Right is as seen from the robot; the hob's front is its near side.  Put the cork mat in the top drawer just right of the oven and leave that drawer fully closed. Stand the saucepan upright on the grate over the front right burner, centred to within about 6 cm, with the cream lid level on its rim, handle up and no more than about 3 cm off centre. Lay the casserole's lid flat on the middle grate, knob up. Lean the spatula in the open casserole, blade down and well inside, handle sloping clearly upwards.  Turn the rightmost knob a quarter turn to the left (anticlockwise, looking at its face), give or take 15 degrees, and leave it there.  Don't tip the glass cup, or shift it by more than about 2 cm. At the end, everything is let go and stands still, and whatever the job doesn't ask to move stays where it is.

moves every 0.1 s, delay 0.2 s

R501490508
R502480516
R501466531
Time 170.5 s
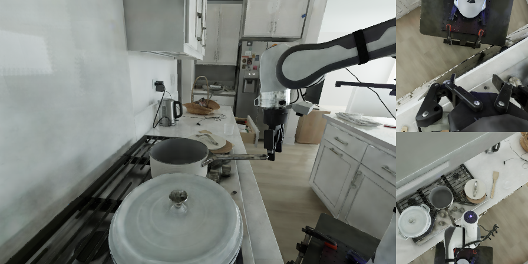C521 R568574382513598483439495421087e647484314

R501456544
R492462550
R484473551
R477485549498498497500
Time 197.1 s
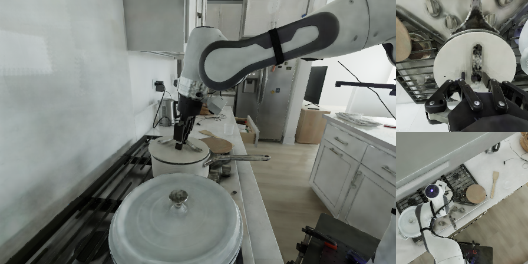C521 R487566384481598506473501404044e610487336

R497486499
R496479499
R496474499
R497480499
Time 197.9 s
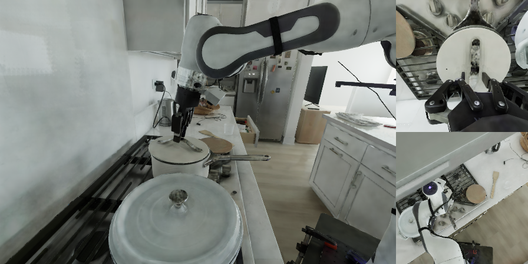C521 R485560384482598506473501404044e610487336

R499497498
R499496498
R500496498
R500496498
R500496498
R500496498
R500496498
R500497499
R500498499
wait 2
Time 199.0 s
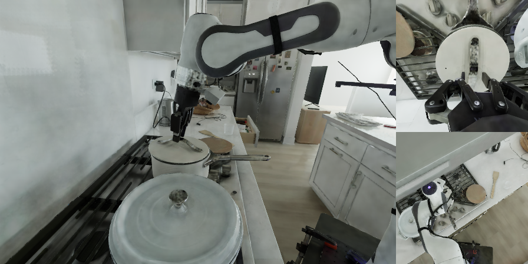C521 R485560384482598506473501404044e609488336

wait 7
R502504501
R502508501
R502512501
R502516501
R501515501
R500512501
R498508502500500502460
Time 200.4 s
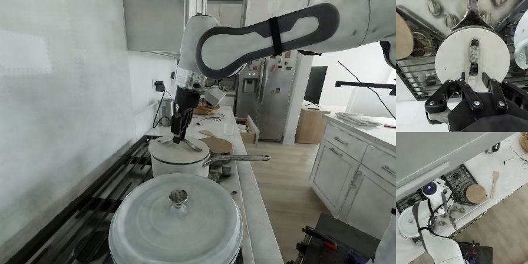C521 R485561384482598506473501404044e609488336

R498506502500500502460
R498505502500500502460
R497505502500500502469
R497505501500500503479
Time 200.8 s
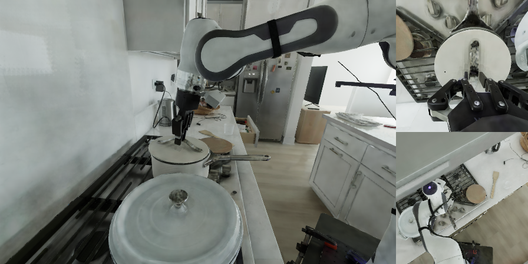C521 R486562384483598505473500404026e609488336

R497505501500500503479
R497505501500500503479
R497505501
R497505501
R497505501
R498505500
R499500499
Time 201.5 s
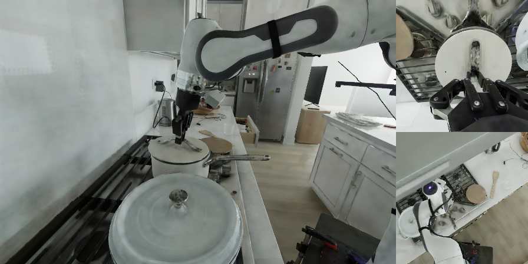C521 R486562384483598506472501404020e609488336

R499494499
R502493498
R504491498500499502490
R505494498
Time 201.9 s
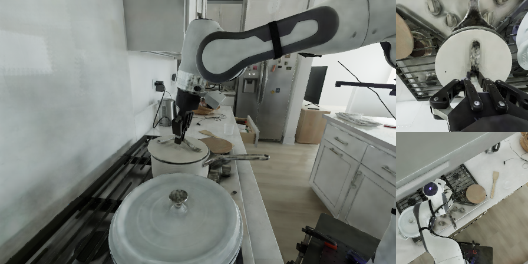C521 R485562384481598506472501404020e610487336

R505496498
R505496498
R505496498
R505496498
R505496498
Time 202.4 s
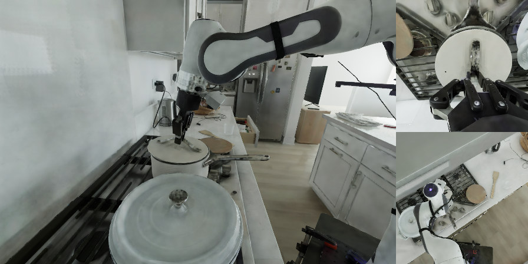C521 R485562384480598507472501404020e610487336

R505496498
R505497498
R505497499
R504497499
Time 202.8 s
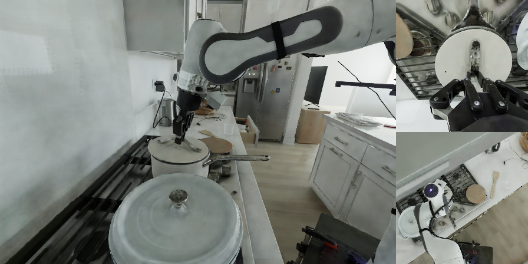C521 R485562384479598506472500404020e611487335

R503497499
R503497499
R502497500
R502497500
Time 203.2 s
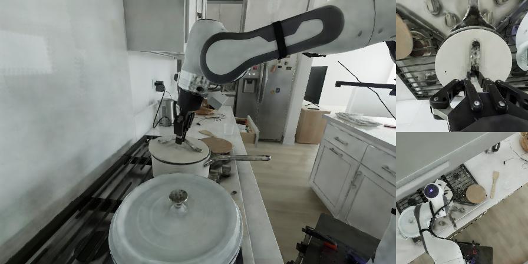C521 R486562384479598506473500404020e611487335

R502497500
R502497500
R502497500
R502497500
R502497500
R502497500
R501497500
R501497500
R501498500
R499498501
R498498501
R497499501
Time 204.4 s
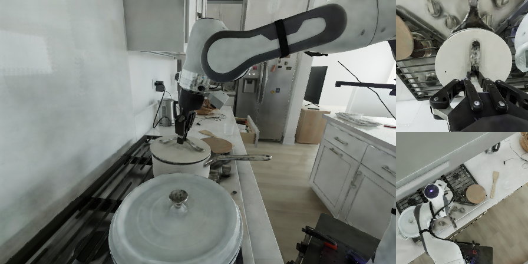C521 R487562383480598506473500404020e612486335

R496499501
R497501501500500499490
R498503501
R498505501500500498490
R498507502500500498490
R499509502500500497490
R499511502499500496490
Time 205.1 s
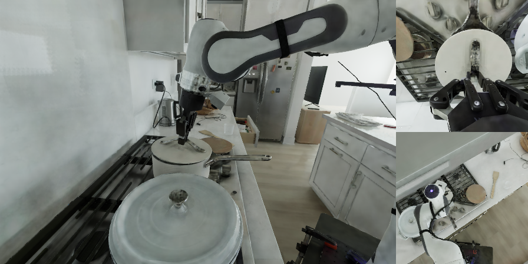C521 R488562383481598505473500404020e612486335

R500514502499500495490
R500515502500500495490
R499516502500500495490
R499518502500500495490
R499518502500500495490
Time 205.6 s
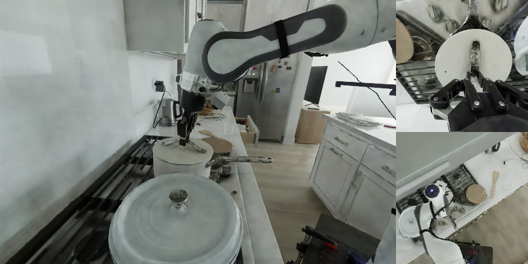C521 R489563383483598505473500404020e612486335

R499518502500500495490
R499517502500500495490
R498516502500500496490
R496511503500500496490
R495506503500500496490
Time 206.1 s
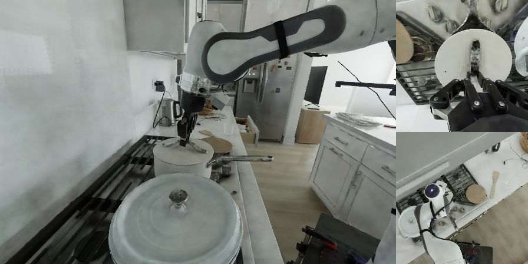C521 R489564383483598505473500404020e612487335

R495506503500500496524
R495505503500500496524
R495505503501500497524
R492503504501500498515
R490502504501500499506
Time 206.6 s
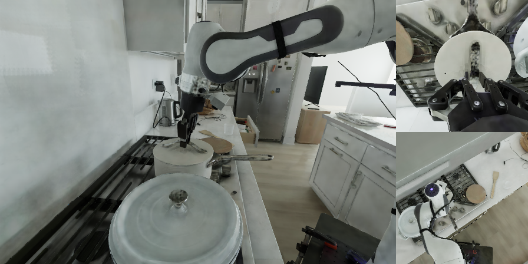C521 R490564383486599503473500404033e611487335

R490502504
R489502504
R489502504
R489502504
R489502504
R489502504
R490502504
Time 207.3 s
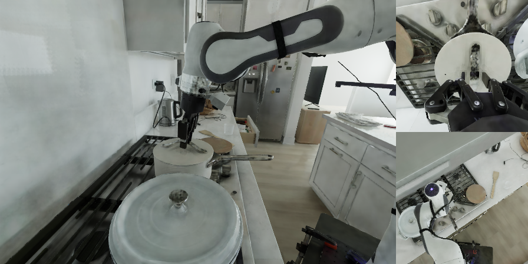C521 R491564383486599503473500404044e611487335

R491495502
R493487500
R495480499
R496476499
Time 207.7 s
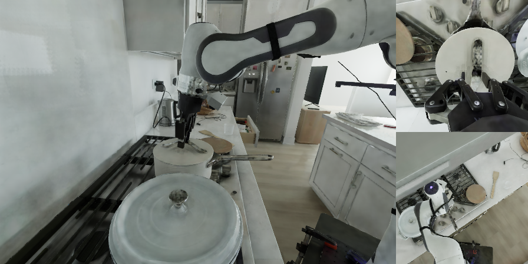C521 R489564384487599504474500404044e609488337

R497482499
R498490498
R498497498
R499500498
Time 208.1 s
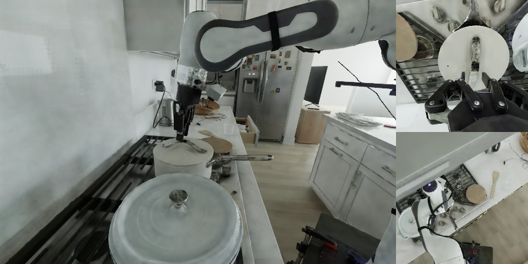C521 R488558384487599504474500403044e609488337

R499501498
R499500498
R499500498
R499500498
R499500498
R499500498
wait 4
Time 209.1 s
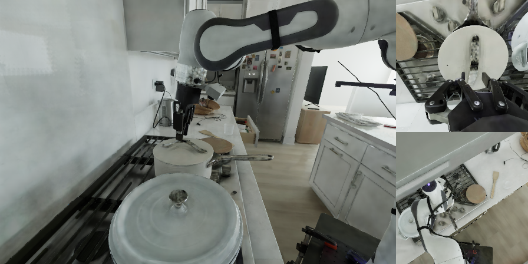C521 R487558384487599504474501403044e608488337

hold
hold
R501490505500501500500
R502481511
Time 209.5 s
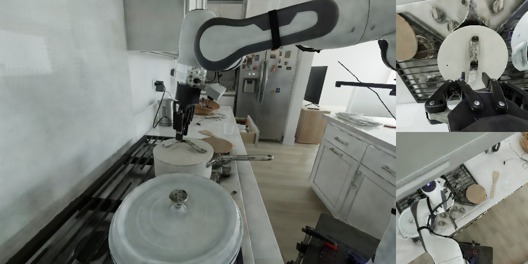C521 R487558384487599504473501404044e608488337

R505483525501503501500
R508490538501504502500
R511498546500504502500
R511503550500504502500
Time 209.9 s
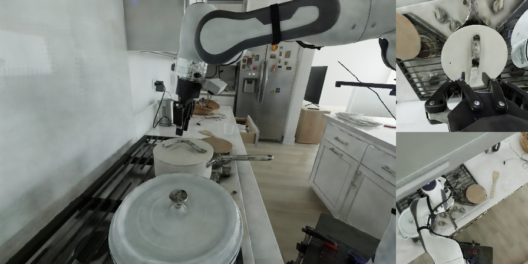C521 R488554387486599505471501404044e609488337

R509505551500503503500
R507505551501502504500
R503503536500500504500
R502503536500500505500
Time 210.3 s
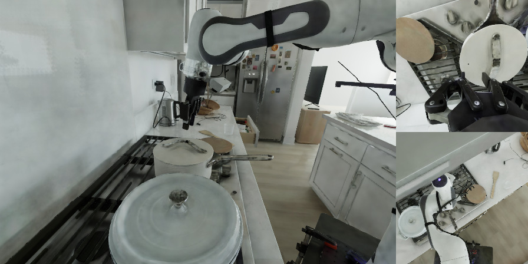C521 R492554401487599507465502406044e608489340

R502502538500500505500
R503502545500501506500
R501502536500500505500
R501502537500500505500
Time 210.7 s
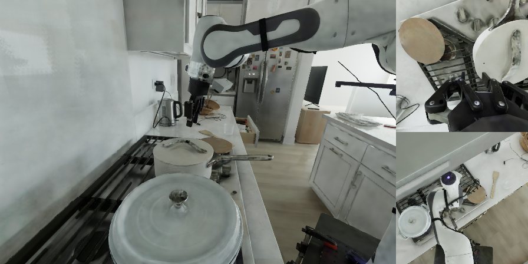C521 R495555412486599509461503408044e608489343

R501502539500500506500
R502502545500501506500
R501502536500500505500
R501503538500501505500
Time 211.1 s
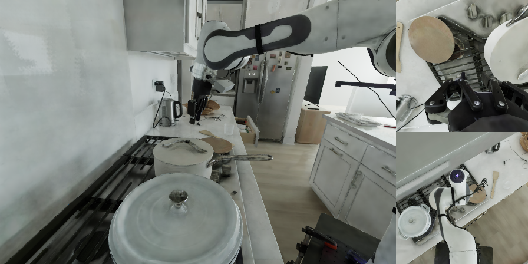C521 R498556423484598510458503409044e607491346

R501503540500501506500
R502503546500501506500
R501502538500500506500
R500505540500500506500
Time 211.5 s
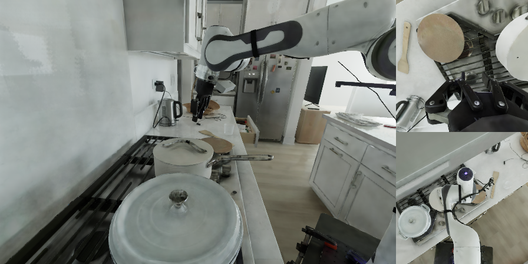C521 R500557432483598511455502411044e606492349

R498508541501500506500
R498511546501501506500
R497509537501500505500
R495516536500499504500
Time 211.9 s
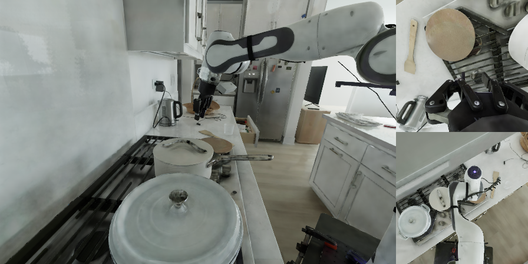C521 R502558443481597512452501412044e604495353

R492521535501499504500
R490527538501499505500
R491521530501499505500
R489526527501498504500
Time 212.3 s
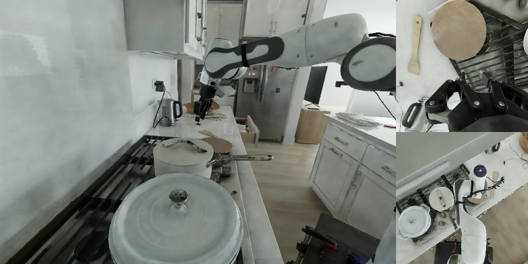C521 R503564454480597513449501414044e601499359

R487529525501498504500
R484535525501498504500
R487527521501498504500
R487529522501497503500
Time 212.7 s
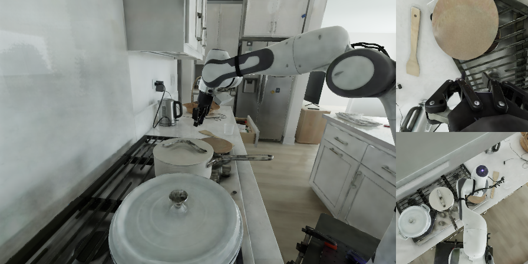C521 R501572460479597513448501414044e598503363

R487528521501497503500
R487527521501497504500
R489521518501498504500
R491519515501498504500
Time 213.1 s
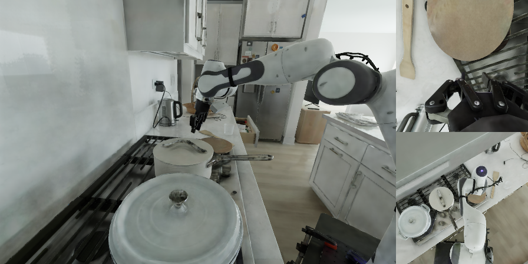C521 R498583464480597513449501414044e594509368

R493516513501498504500
R494514511501497504500
R496510510501497503500
R497509509501497503500
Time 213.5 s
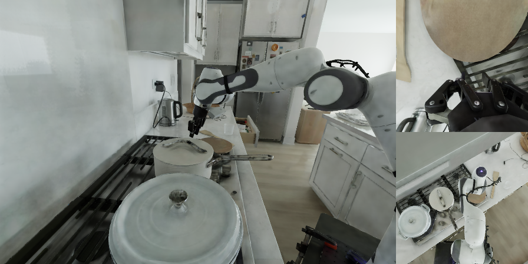C521 R496590467479597513448501414044e591513371

R497507508501498503500
R497507507501498504500
R498508507501498504500
R498509506501498504500
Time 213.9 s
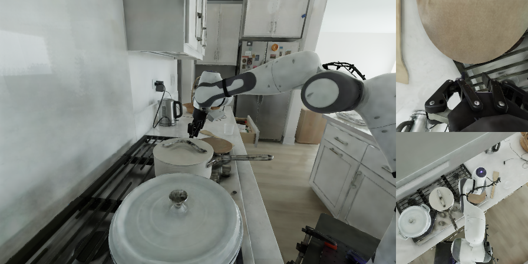C521 R495593468479597513449501414044e591515372

R499508505501498503500
R500505505501498503500
R500502504501498503500
R500500504501498503500
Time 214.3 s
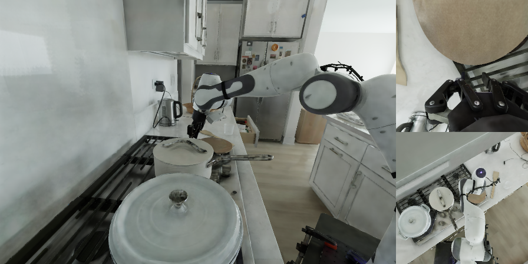C521 R495596468479597513448500414044e590516372

R500500504501498503500
R500500504501498503500
R500500504501498503500
R500500504501498503500
R501500503501498502500
R503501502
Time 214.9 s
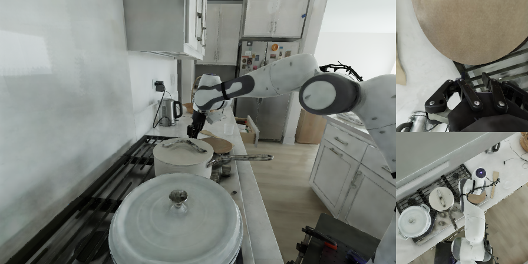C521 R494596469478597513449500414044e590516372

R503501500
R502501499
R502501498
R502501498
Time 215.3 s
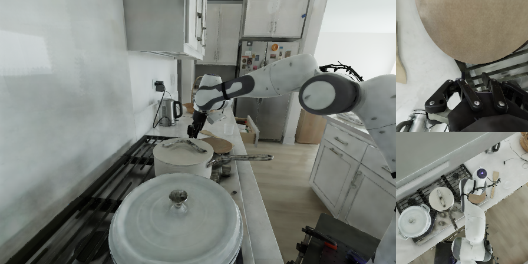C521 R494596470477596514450500413044e590516372

R502501498
R502500498
R502500498
R502500498
R502500498
R502499498
R502499498
R502498498
R502498498
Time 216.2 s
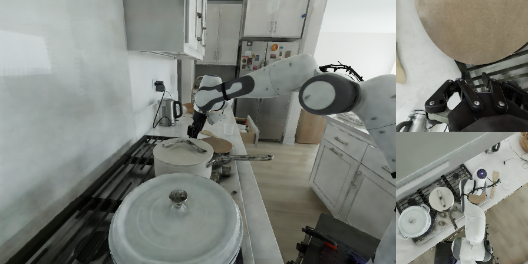C521 R494596470476596514450500413044e590516372

R502498498
R509498493
R514498489
R518497486
R516497487
R515497488
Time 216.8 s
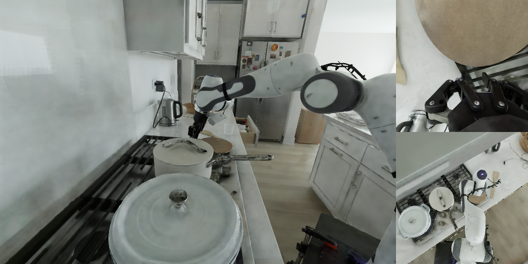C521 R495597469476596514450500413044e591515372

R513498489
R512498490
R511498490
R511498491
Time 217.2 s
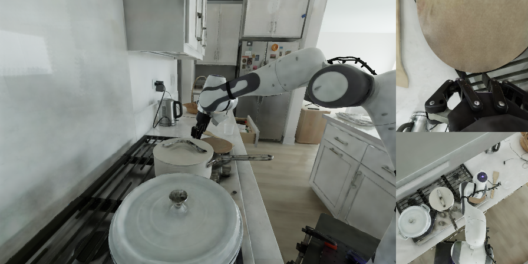C521 R500596466476596514450500413044e594510369

R511498491
R510498492
R507498494
R504497496
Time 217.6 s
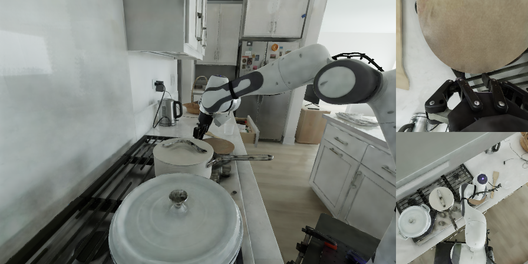C521 R502597464477596514450501413044e595508368

R502497497
R501497498
R500498498
R500498499
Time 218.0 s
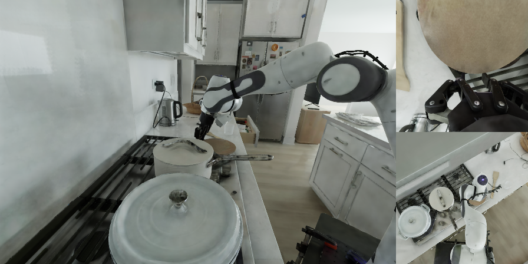C521 R504597463477596514450500413044e596506367

R500498499
R500497499
R500497499
R500497499
R500497499
R499497499
R499497499
R499498499
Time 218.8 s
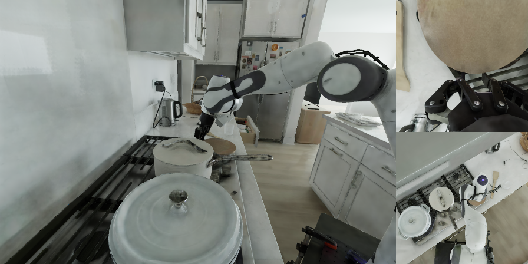C521 R504597463477596514450500413044e596506367

hold
hold
R498487500
R497474502
R511464505498504504500
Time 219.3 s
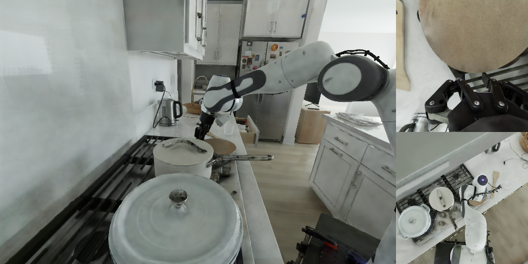C521 R504596463476596514450501413044e597506366

R525458507496508507500
R539466508494511509500
R549478506493513510500
R547489501493512510500
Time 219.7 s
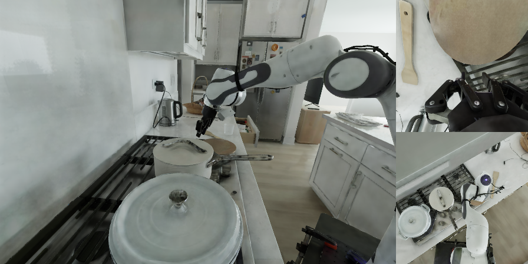C521 R505588465473595516447499415044e599504365

R545494500494512511500
R543496500494513511500
R539496500495512511500
R540496502495512511500
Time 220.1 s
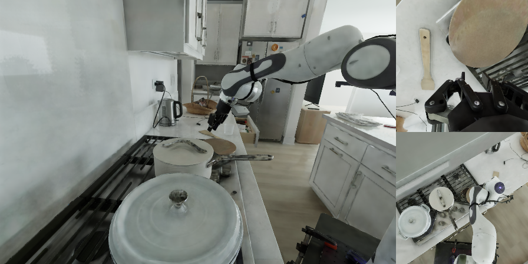C521 R521582469463592514436485425044e609497362

R540497504495513512500
R534498505496512511500
R535500507496513511500
R535501510495513512500
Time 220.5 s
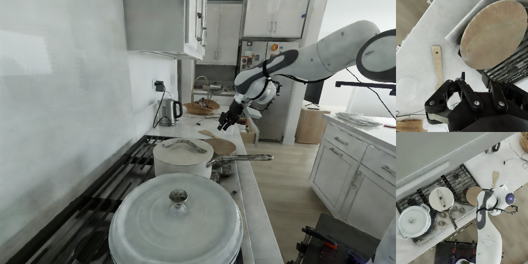C521 R534581471454588514429473435044e615493359

R529501509495511510500
R530503513495512511500
R530505515495513512500
R525505514496511511500
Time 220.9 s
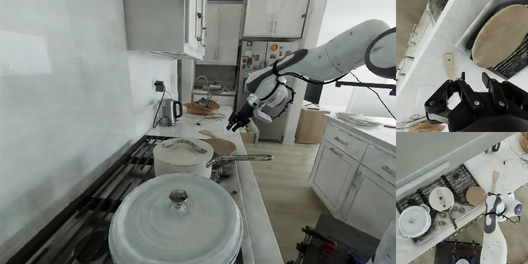C521 R546582474446583517424461447044e620491358

R527507517495512511500
R528508520495513511500
R523507519495511510500
R525510521495511511500
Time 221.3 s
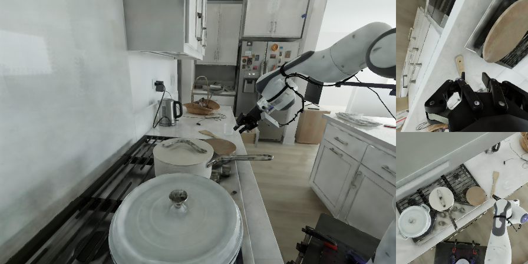C521 R557585478439577520423449460044e623491359

R526512524494512512500
R521512523494510511500
R523514525494510511500
R523515526493510513500
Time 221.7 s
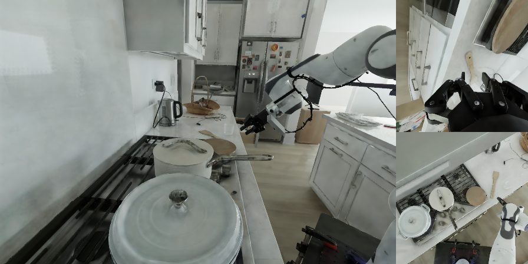C521 R567588483434571526425440474044e626492361

R518513525494509512500
R519516528494508512500
R517518532495509513500
R517519536495509514500
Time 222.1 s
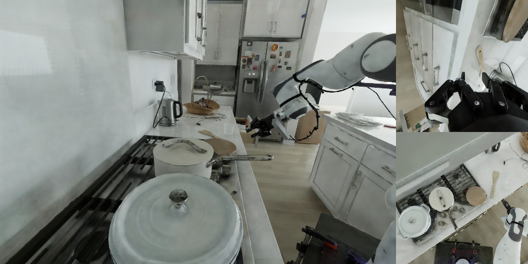C521 R577593488431566531429431488044e628494365

R514524540496508513500
R511528542497506512500
R509531544498505511500
R502523538499503509500
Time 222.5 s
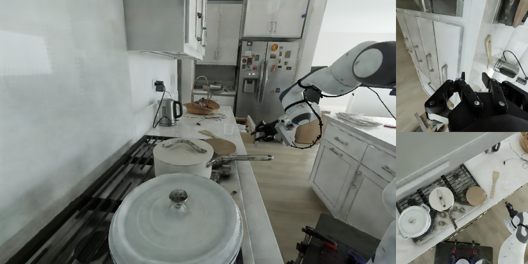C521 R584599493429560536435424499044e629497370

R498526538500502508500
R495528539501501508500
R494532541501501508500
R493526536501499506500
